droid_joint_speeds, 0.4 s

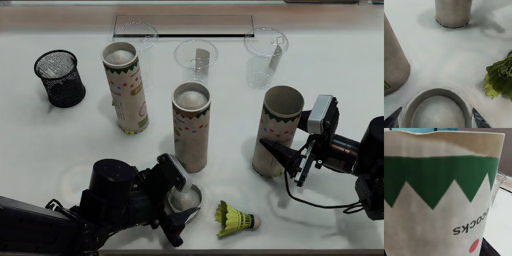R joints 3 115 46 65 -59 -6, 425 -130 116, 46 89 -4, 89 -46 1, 64. L joints -31 106 37 35 22 16, 335 31 24, 47 -72 -52, -84 -54 0, 66. Camera -4 9 702, 59 1 -81, 1 -100 -1

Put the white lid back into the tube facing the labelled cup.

[0.00, 0.00, 0.00, 0.00, 0.00, 0.00, 0.73, -0.19, -0.47, 0.28, -0.69, -0.25, -0.16, 0.71]
